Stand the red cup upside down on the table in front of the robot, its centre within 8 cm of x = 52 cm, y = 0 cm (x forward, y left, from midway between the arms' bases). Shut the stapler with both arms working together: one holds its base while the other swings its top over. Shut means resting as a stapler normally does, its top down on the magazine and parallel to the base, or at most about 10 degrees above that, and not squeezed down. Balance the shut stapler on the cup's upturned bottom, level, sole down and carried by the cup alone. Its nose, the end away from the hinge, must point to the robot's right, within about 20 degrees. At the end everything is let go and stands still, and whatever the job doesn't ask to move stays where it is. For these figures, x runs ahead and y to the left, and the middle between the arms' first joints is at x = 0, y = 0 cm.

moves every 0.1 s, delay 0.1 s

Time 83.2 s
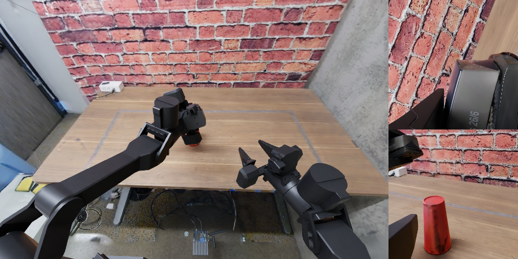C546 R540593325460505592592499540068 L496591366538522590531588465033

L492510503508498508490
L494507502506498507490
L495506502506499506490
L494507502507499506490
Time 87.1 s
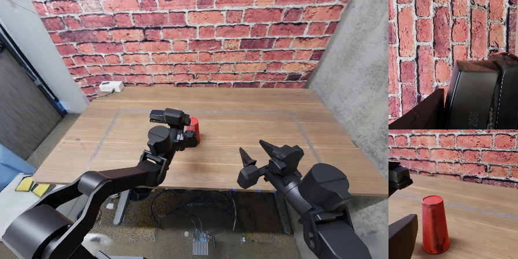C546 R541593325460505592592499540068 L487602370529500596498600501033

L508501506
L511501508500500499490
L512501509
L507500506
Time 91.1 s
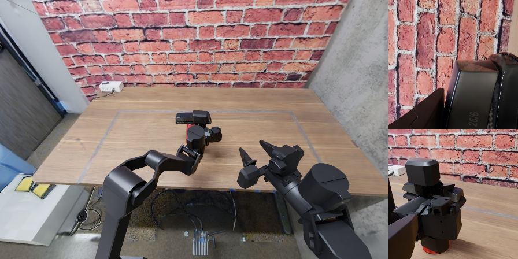C546 R541593325460505592592499540068 L508616386521497598505600502033

L500504500
L500503500
L500503500
L500503500
L500502500
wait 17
L500500500500500500540
L500502500499500500540
L500501500500500500540
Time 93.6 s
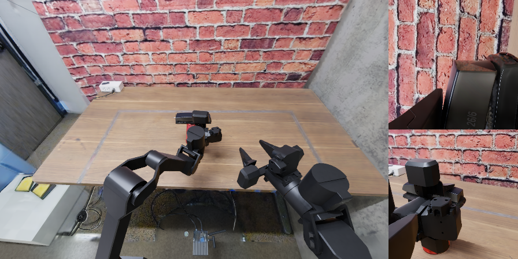C546 R541593325460505592592499540068 L508617386521498598504600501046

L500497500501500500523
L500496500
L500497500
L500498500
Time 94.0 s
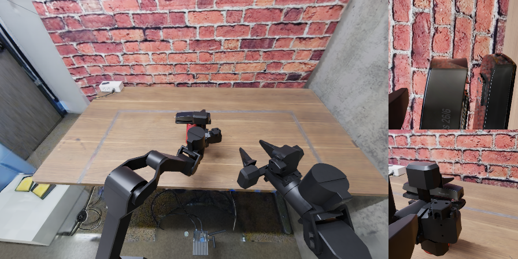C546 R541593325460505592592499540068 L508618386521499598504600500079

hold
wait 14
L500500495
L497500483500501500500
L496499468500503500500
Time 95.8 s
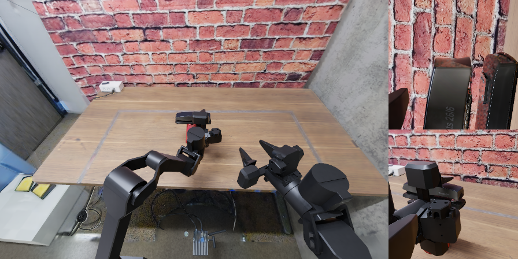C546 R541593325460505592592499540068 L508618384521499598504600500079

L493500459500504500500
L491501456500504500500
L491501460500504500500
L493501473
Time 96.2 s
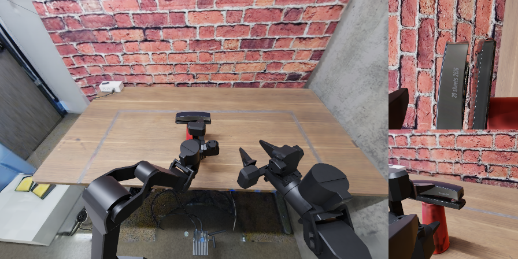C546 R541593325460505592592499540068 L505617371525499597505600500079

L497500489
hold
hold
hold
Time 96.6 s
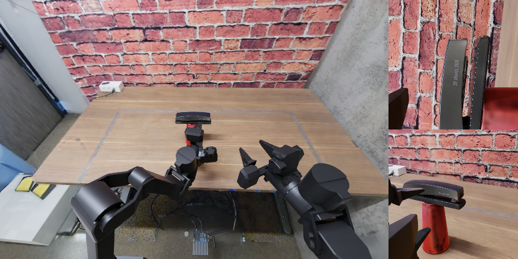C546 R541593325460505592592499540068 L504617364527498596505600500079

hold
hold
hold
hold
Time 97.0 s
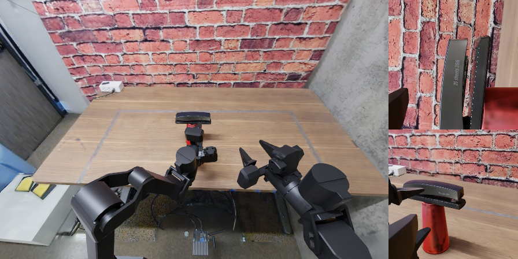C546 R541593325460505592592499540068 L504617364527498596505600500079

hold
hold
hold
hold
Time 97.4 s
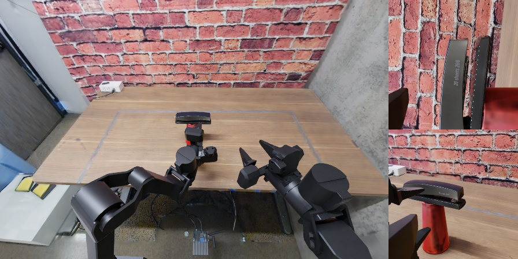C546 R541593325460505592592499540068 L504617364527498596505600501079

hold
hold
hold
hold
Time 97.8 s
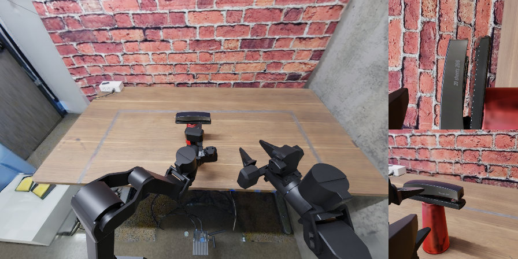C546 R541593325460505592592499540068 L504617364527498596505600501079

done
